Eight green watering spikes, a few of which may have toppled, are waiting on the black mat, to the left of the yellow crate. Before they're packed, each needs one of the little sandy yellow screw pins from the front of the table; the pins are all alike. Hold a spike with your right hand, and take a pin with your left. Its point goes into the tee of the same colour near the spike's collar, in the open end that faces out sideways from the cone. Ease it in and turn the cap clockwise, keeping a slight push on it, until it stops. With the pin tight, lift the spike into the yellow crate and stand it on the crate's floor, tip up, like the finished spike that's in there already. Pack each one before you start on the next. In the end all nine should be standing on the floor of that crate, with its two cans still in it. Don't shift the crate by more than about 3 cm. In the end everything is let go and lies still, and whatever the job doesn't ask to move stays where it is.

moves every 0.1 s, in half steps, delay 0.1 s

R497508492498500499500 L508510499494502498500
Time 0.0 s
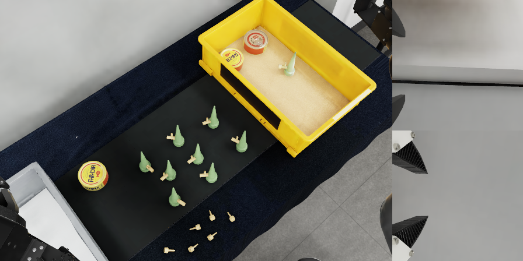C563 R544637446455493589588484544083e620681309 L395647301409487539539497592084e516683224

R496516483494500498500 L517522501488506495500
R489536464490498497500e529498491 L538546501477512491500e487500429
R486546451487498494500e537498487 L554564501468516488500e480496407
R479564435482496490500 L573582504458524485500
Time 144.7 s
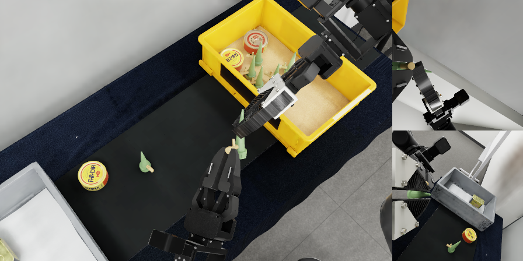C563 R518693348430556457505565576013e643638350 L514695338528471592574446460012e515682205

Le490498499
L500500500
hold
hold
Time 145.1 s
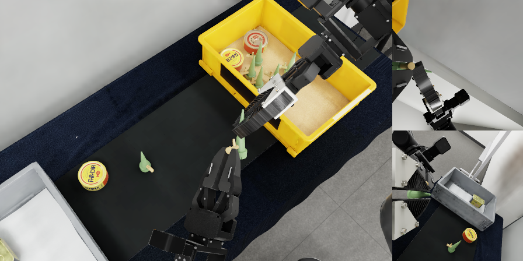C563 R518693348430557457506565576013e643638350 L514695338528471592574445460012e514682205

hold
L500500500500500500517
L500500500500500500517
L500500500500500500514
R502504504 L498500499500500500506
R500504503 L498500499495504503500
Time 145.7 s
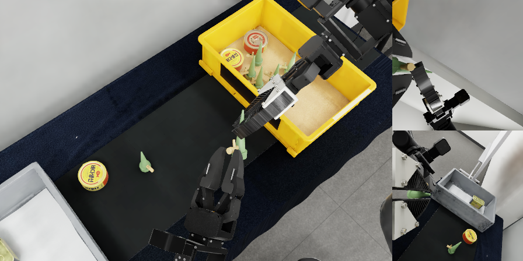C563 R518693347430556456505565576013e643638350 L514695339528471591574445460026e513682204

L498500499489508507500
L498498499478516513500
L501496498470522517500
L498488499469526521500
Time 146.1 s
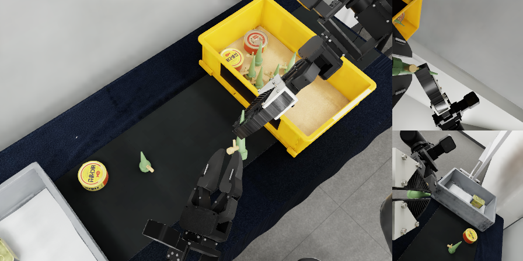C563 R518693347430556456505565576013e643638350 L514697338539488591574445462027e502678201

L500486500468530520500e398456502
L499488502466530521500e402454519
L499488502466528524500
L499488502466528521500
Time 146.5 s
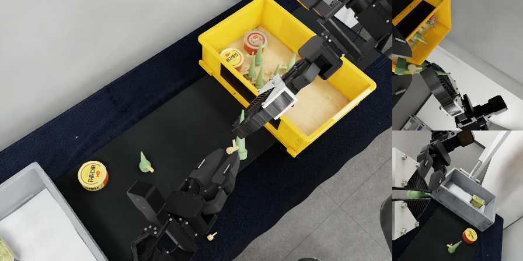C563 R518694348430556457505565576013e643638350 L514696338556518581574445461027e484669204

L499488502466530521500
L496490505466528521500
L495490506469526521500
L496492507477518515500
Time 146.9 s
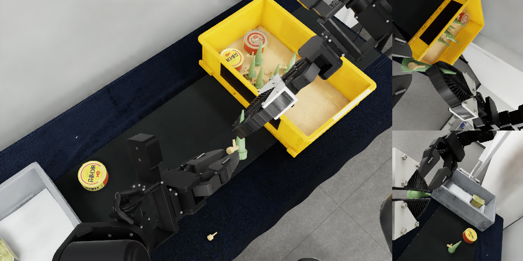C563 R518694348430556457505565576013e643638350 L514696337566544561574445460027e473662216

L498492506484512510500
L499500502492506506500
hold
hold
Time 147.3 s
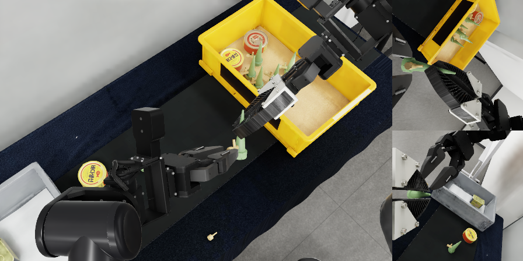C563 R518694348430556457505565576013e643638350 L514695338567551554574446460027e469658225

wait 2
L502500501500500500494
L506502502498500499494
L507504504498500499482
L505502504500500500485
